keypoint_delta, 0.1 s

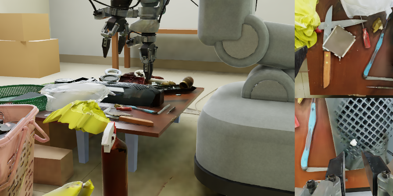R 5 213 1165, 1 100 1, 36 -1 93, 22. L -111 123 1049, -18 98 7, 35 0 94, 101. Camera 318, 0 24 97, 100 0 0

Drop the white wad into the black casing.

R496506496507501515503497506 L500500500500500500500500500
